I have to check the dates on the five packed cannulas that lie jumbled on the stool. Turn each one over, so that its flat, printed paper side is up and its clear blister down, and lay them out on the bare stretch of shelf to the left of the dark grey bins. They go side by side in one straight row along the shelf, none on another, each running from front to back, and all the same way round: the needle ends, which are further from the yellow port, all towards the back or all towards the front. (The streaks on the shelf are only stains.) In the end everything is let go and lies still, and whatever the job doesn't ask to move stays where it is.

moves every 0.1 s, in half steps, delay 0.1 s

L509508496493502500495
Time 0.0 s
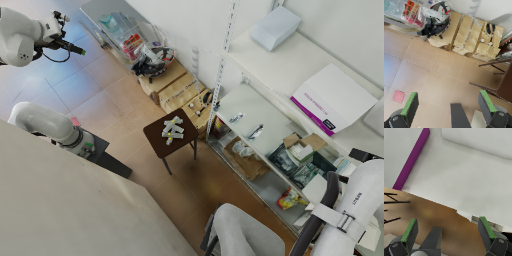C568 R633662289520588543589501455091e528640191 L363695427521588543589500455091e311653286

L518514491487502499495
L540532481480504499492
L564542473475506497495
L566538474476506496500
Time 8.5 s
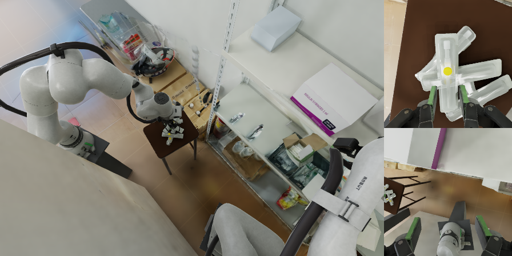C568 R610658290498596529579520442084e529636196 L462804374500600500579500438034e391650359

R422478515486522526495 L499500498498500501471
R430482514486520523500 L496502498498500501480
R427484516486520523500 L496502498498500501480
R421486518485522524500 L496504498498500501480
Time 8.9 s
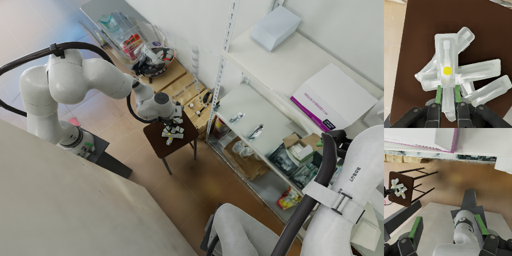C568 R599656292489596524572524435078e529635199 L462804374501600500579500438020e391650359

R430488517487520520500 L496504498
R428492521485522521495 L496502498
R421494522484526523495 L496502498
R430496521487522520500 L496502498
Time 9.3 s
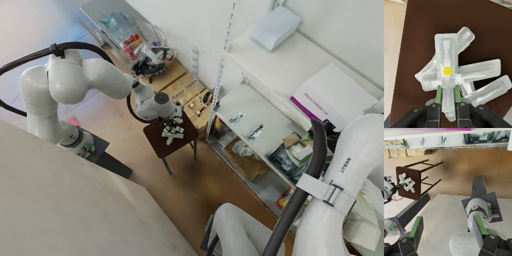C568 R587656295481596519563527427075e528635201 L462804374501600500579500438020e391650359

R428500525485524521500 L496498498
R422504527485526521500 L496494498
R431506523486524519500 L496494498
R429514527486524519495 L496484498497504502490
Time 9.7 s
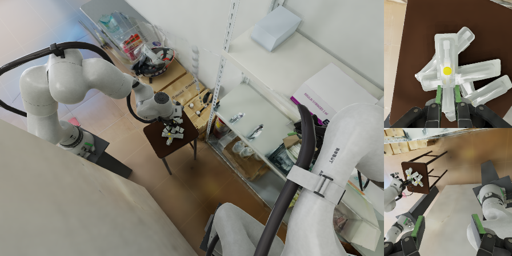C568 R576656299473595516552528419073e527634203 L462804374501600500579500438020e391650360

R423520528485526521495 L496472498493508504490
R433522525487524520500 L494470499493510504490
R431528526485524521500 L498456501484518505490
R427532528485528521500 L501444502476526504490
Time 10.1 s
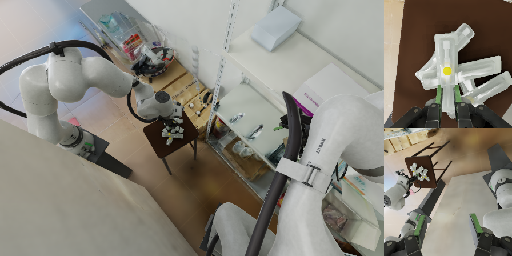C568 R566659304466593513540527413068e526634204 L461803373498600497577500436020e390649361

R436530527486524519500 L502442503478524502490
R434534531486526519495 L503438508475526497490
R433538536487528520495 L500436504472528494490
R443536534489526516500 L502444499475526495490
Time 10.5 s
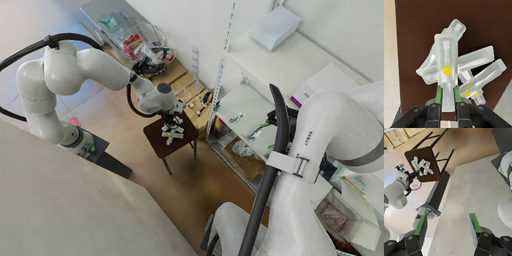C568 R555663308458590510529524407065e525634205 L461798374496599485568492427020e386648367

R442542540489528516500 L501442502474526489490
R440546543489530519500 L503440501472526482490
R448542541491528515500 L503446501475522483490
R448546541489530516495 L500442504476520477490
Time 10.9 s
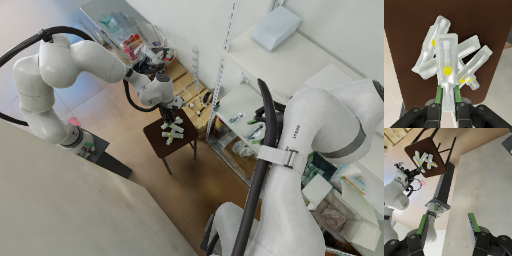C568 R546668313451586510516520403063e523634206 L461792374498596472558478422020e381647372

R446550545490532518495 L502440503475520473490
R452544540491528515500 L500444500479518475490
R451550541490530518500 L497444502482518471490
R447554544490532518500 L496442500484516468490
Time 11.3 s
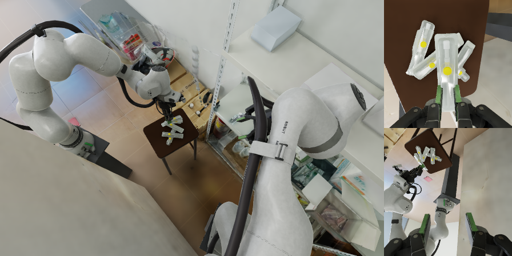C568 R538675319444582511503515401058e522634207 L463786374507591460547461421020e376645377

R456548538491528515500 L492448498486514471490
R455554541489528516500 L490446499488512467490
R453556545489530519500 L490444499491512463490
R459548540490528518500 L490450499493510467490
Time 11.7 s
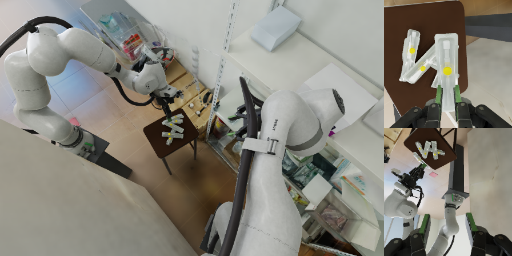C568 R531682324439578514491510401058e521634208 L465780374519585451535447423020e371644380

R459554543490528518500 L489450502494508466490
R457558547490530521500 L494450502495508463490
R461550542492528517500 L494456502498506468490
R459556543491528520500 L495456503499506465490
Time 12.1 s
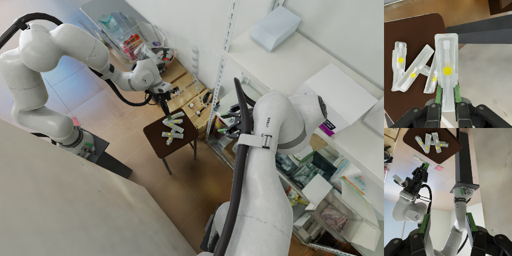C568 R524690331433572518479504402058e520634210 L466774374532577444521437425020e365642382

R455558545490530521500 L498454501499506462490
R461552539491526520500 L497460499500504467490
R458556542490526521500 L497458499501504464490
R455560545491528523500 L499456498501504461490
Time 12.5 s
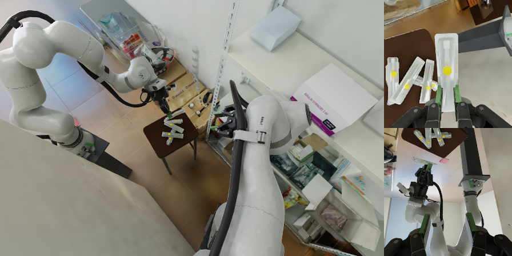C568 R518698337429566523467498406058e521633212 L468768374545568442507432427020e360642384

R459552540492524522500 L499462498502504466490
R455558541491524523500 L501460497501504464490
R453560545492524524500 L505458497500504460490
R459552540492522522500 L507464496499502465490
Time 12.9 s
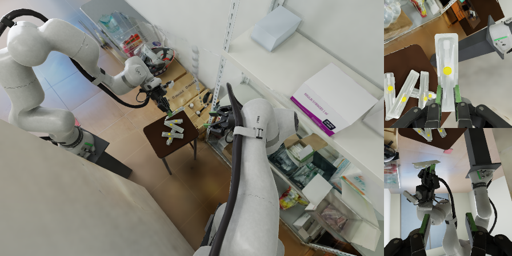C568 R512706343424558530458491410058e523631216 L469762374556558441492432427020e356641385

R458558542492522524500 L508464495499502462490
R457560547493522526500 L510462493499502458490
R462554541495518522500 L510466493499500462490
R459560543498518523500 L508464495498500461490
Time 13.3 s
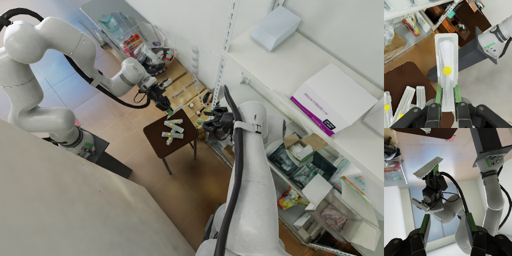C568 R506714349421550536450482415058e527629222 L471756374565546440479435427020e352642388

R455562548498518527500 L510460493499500458490
R461556542501516523500 L508464495498500463490
R455560545500514526500 L508462497498498461490
R454562551501516528500 L508460497499498458490
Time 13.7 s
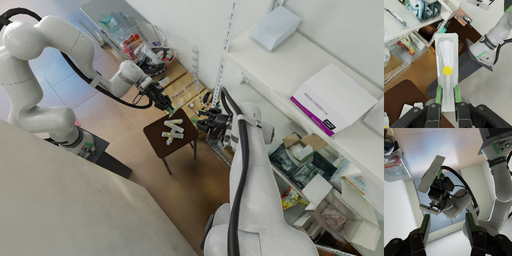C568 R500721354418539542446474420058e533627232 L473751373572533439466440427020e349644392

R458552549501514523500 L507464496499496462490
R457546552501512523500 L504466495499496465490
R458534553501510521500 L502468496498496468490
R460526552503508519500 L501470497500496471490
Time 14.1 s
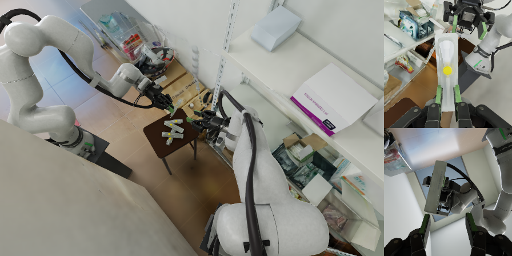C568 R494729359417528548445467424058e540627244 L474746373578519440456448427020e345647396

R463522545503508515500 L499474498500496474490
R467520541503506512500 L499480498500498478490
R471512536502506511500 L499484498500498481490
R475504531504504509500 L497486499499496484490
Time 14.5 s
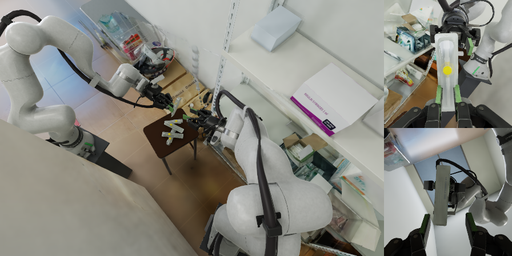C568 R490732364416520551445462425058e546628254 L475742372579509440450454427020e343650400

R475498528504504509500 L498486501499496487490
R476494525504504509500 L497488502499496487490
R476492522504504509500 L497488502499496487490
R477492520504504509500 L497490502499496487490
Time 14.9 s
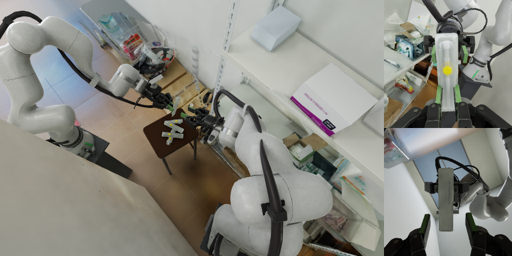C568 R487733367416516552446460426058e548630258 L475741372580504440447458426020e342652402

R482492516504502507500 L497494502499496491490
R486492511503502505500 L497498502498498494490
R489490509
R491490508 L497500502
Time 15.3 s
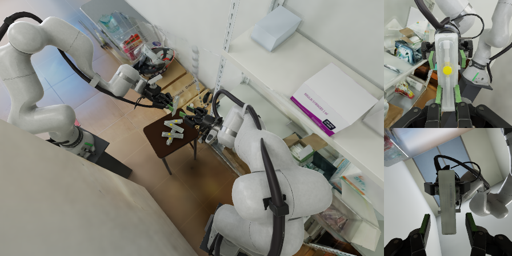C568 R486733368417514553446459426058e549630260 L475739372580501441446460426020e341653403

R493490507 L497502502
R493490507 L497502502
R492492505 L497502502
R495494503
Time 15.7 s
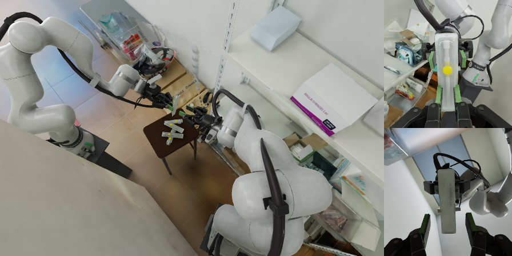C568 R485733368417513554446459426058e549631261 L475739372581499441446460426020e341654403

L498502497
L500502496
L500502496
hold
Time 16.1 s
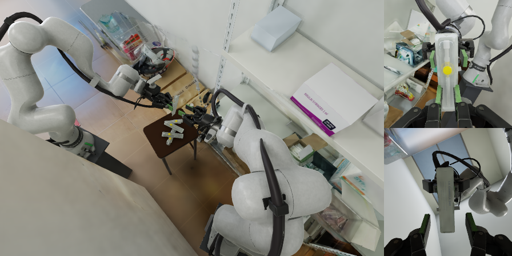C568 R485732369417513554446460426058e549631261 L475739373581499441446460426020e341654403

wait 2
R480500520501500502500
R457500540504500502500
R456502538
R449510543
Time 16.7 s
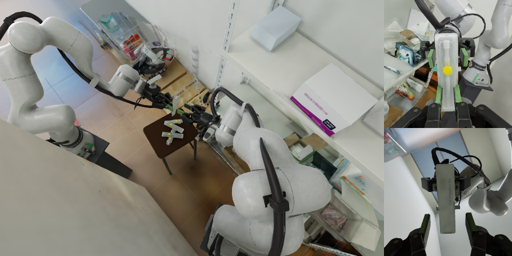C568 R482731371417510554447460425058e549631263 L475739372581499441446460426020e341653403

R448516545
R462514537
R472514527
R488512518
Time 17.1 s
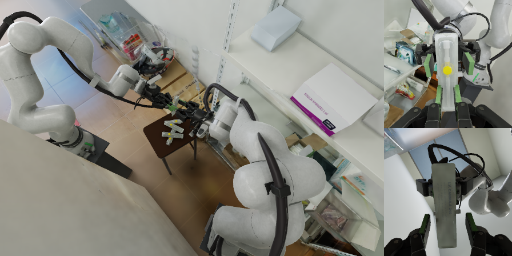C568 R475731376416509554448460425058e551634268 L474740372581500441446460426020e342653402

R497510509
R500510507
R500508504
R500508504
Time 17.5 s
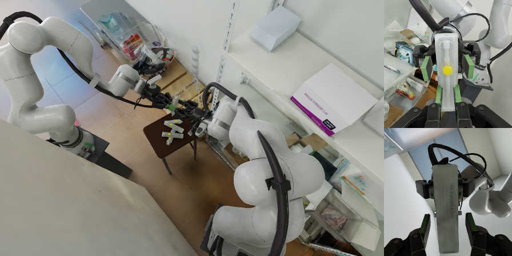C568 R474731377416509554448460425058e551635270 L474739372581500441446460426020e342653402

R499506503
R498504501499500498460
R497502499500500500460
R500500500500500500460
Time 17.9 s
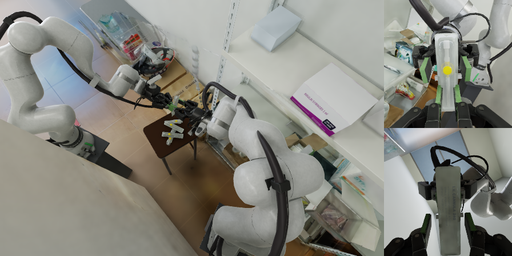C568 R474732377417510554447461425050e551635270 L474739372581500441446460426020e342653402

R500500500500500500460
R500500500500500500465
R503500501500500500470
R503500501500500500470 L500498500500500500528
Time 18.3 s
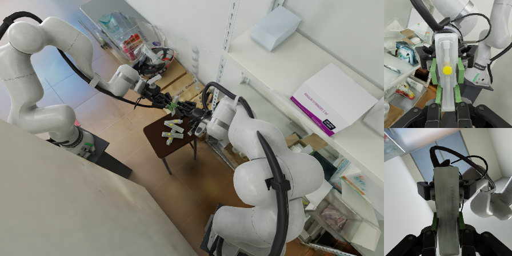C568 R473732377417510554447460425031e551635270 L474740372581500441446460426020e342653402

R503500501500500500470 L500498500500500500528
L500498500500500500528
L500500500500500500518
R509500496 L497500502500500500509
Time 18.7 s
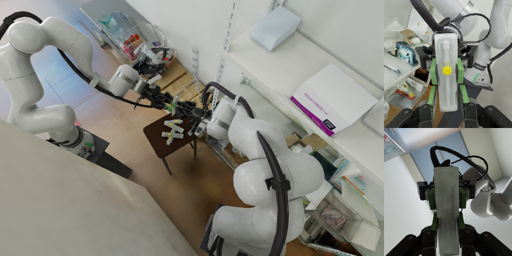C568 R474732377417511554447460425031e551635270 L474740372581500441446460426043e342653402

R516502492 L493500504
R539512480504496488490 L487502509506500506500
R559520466506490477490 L479506516509502511500
R577532453509484466490 L474514519516502518500
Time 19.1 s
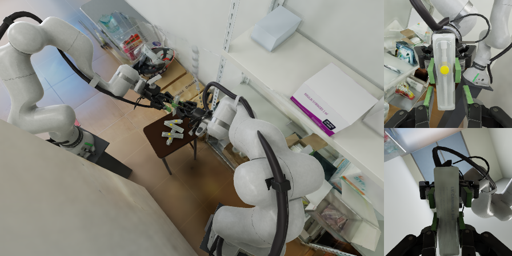C568 R475733377417512554446462425031e551635270 L474740373581500441446460426048e342652402

R587536446510482460490 L471524518522504524500
R573528448511484465490 L473528513522504524500
R572530446511484465490 L475536509525506527500
R573536443512482464490 L479542509526506529500
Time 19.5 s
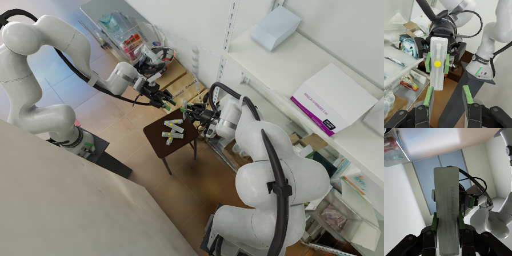C568 R486739374416524549446475419031e552633267 L473741375581509441449460424048e342647397

R565534446510482467490 L483540506523506525500
R571536447510482467490 L489542505525506524500
R573540448512480466490 L491546501526506526500
R564534452509482470490 L494542502524506523500
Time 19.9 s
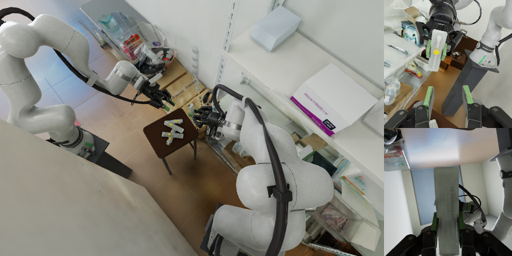C568 R496745370417535544450489414031e553632265 L471745376578522441452462421048e344643392

R568536451511480469490 L496544500525506524500
R573540451512478466490 L496544505526506526500
R565536453509480470490 L497540507524506523500
R569536453509480470490 L499540510525506524500
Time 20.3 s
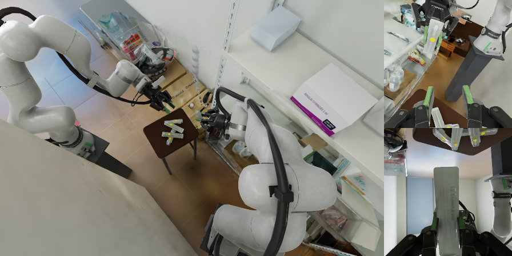C568 R506751366420546539457502410031e554632264 L471750374574535442453464419048e348641388

R574540452510478467490 L501542513525506524500
R566536455509480470490 L503536515524506523500
R569538456509478470490 L504536514526506521500
R573540455510476467490 L504538514526504521500
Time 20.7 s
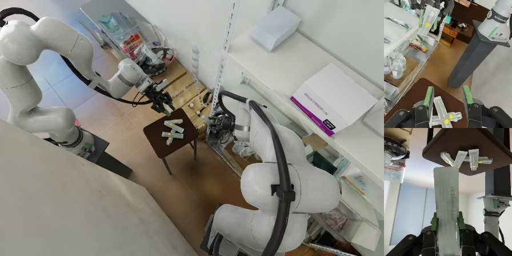C568 R517757364425556535466513407031e555632264 L471755373568547444454467417048e352639384

R564536456508478471490 L504534514525504520500
R568540458508478471490 L504536514525504520500
R573544458507476470490 L505538516526504521500
R565540460506478472490 L504534517525504520500
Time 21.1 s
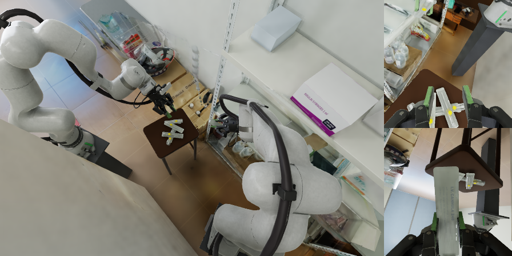C568 R527763361431565532478523405031e556632264 L472759373562558447455471416048e355638381

R569542463506476472490 L505534516525504520500
R573546462505474471490 L504536514526504521500
R565544465504476473490 L503532515524504518500
R569544467504476473490 L504534514524504518500
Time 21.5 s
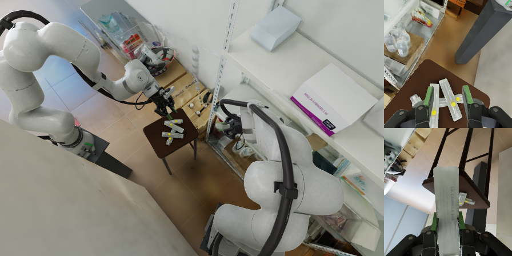C568 R537767359438573529490529405031e557633264 L472763373555568451456474414048e359638379

R576546470505474471490 L503536515525504520500
R568542473503476475490 L503534515524504518500
R572542475502476473490 L504534514524504518500
R576544477502474470490 L504536514526504519500
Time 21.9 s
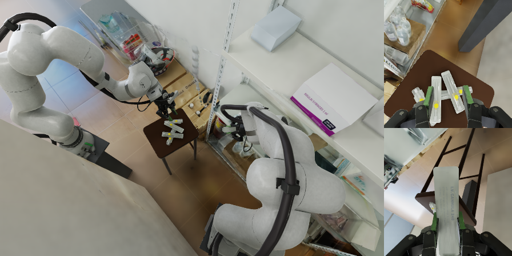C568 R549774357449582525506533406031e559634266 L472768372546578457456478413048e363638376

R566538481503476475490 L504532514524504515500
R570540483502476473490 L503534512525504517500
R576542484500474471490 L503536512525506517500
R567538485500476474490 L501532513523504516500
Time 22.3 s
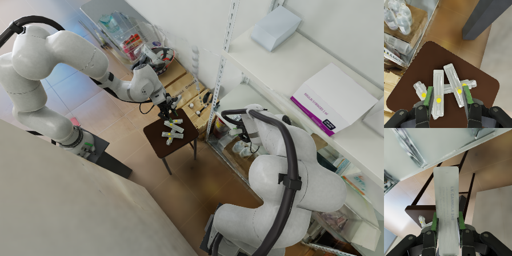C568 R560778355459589522521533408031e561635268 L472773372538585464456482412048e368639373

R569540489499476472490 L503534512523504516500
R574542490498474471490 L500536512525504517500
R565538489497476473490 L500534512521504515500
R568540492494476473490 L501536509523506516500
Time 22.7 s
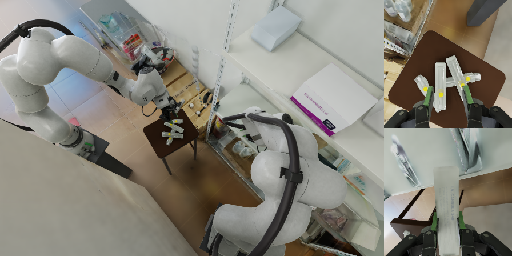C568 R572783355472594520536529411031e563637270 L472777372528591471455486412048e372639369

R575542494494476468490 L501540509524506518500
R565538494494480473490 L499538510521506515500
R569538496492482472490 L499542506521506518500
R573540498489482469490 L497546507522506519500
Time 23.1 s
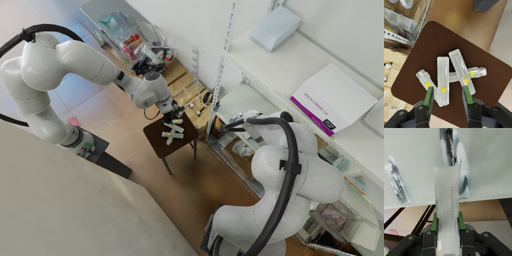C568 R584787356485597517550523416031e564639274 L471780372521596481455492411048e376640365

R565536498489484472490 L497546507519506519500
R560538501488486474490 L499548506516506518500
R553538501490488478490 L499548506514508517500
R549536499489490479490 L498548508513508516500
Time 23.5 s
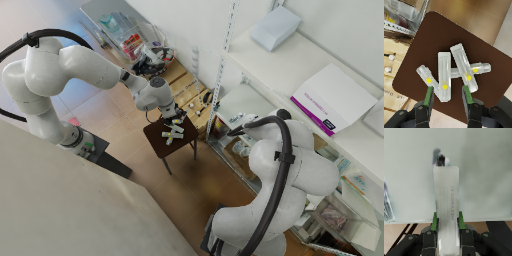C568 R594790358498599514560512421031e564642279 L471783372513599489455496411048e379641361

R544534495491492482490 L498548508511506514500
R537530495490494485490 L498544508510506512500
R529528493491498489490 L498542508510506512500
R522526490492500491490 L498540508509506513500
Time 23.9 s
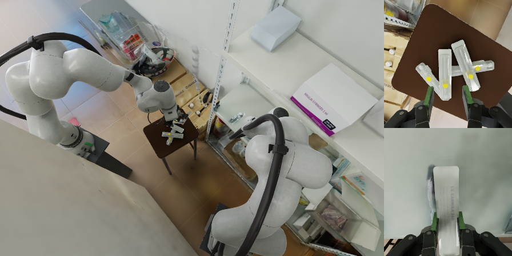C568 R600794360506599512565505424031e563645283 L471785372508600494455498411048e382642359

R520526490492500495490 L498538508508506512500
R518526488492500495490 L500538507509508511500
R518526488492500495490 L498538508509508511500
R517526486492500495490 L497538507509508511500
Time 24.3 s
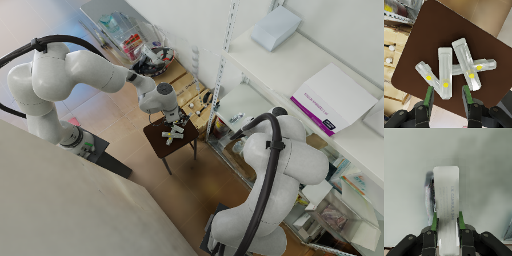C568 R602796361509599512566503425031e562647286 L471786372504600497455499411048e384643358

R512522485493500497490 L497534507505506508500
R508518483493502497490 L498532508504506507500
R505514482494502499490 L497532509503506505500
R504512481494502499490 L497532509503506505500
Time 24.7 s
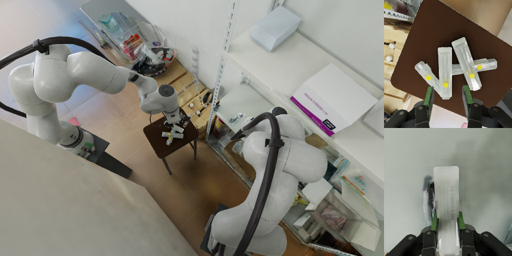C568 R604797362510599512566502425031e563649287 L471787372502600499454500411048e385644358

R504510481493502500490 L499528506503506505500
R503510479493502500490 L501520502
R502510482493502500490 L503510501
R499508484
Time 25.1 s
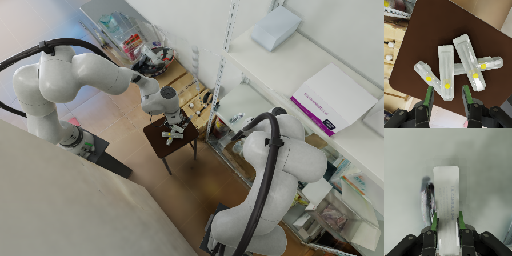C568 R605798361511599511566501425031e563649288 L470791373500600500452500412048e387646358

R497504488 L500496500
R496500493 L498494501
R498496497 L497494499
R499496498 L496494500
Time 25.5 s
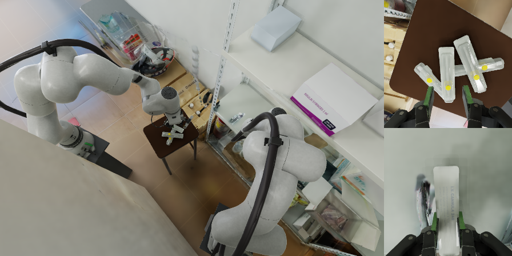C568 R604799359511599509565499424031e563650288 L471791373499600500452500412048e388646358

R500496500 L496494500
R500494500 L497494499
R500494500 L497494499
R500494500 L497494499
R500496500 L496496498
R500496500 L496496498
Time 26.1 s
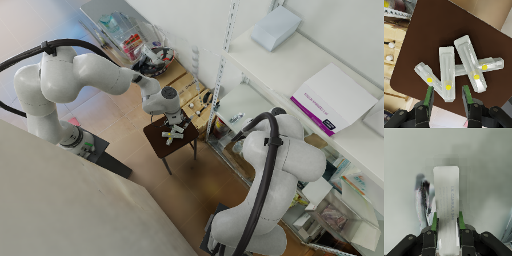C568 R605799359511599508565499424031e562649288 L471791373499600500452500412048e388646358

L496498498
L496500498
L496502498
L496502498
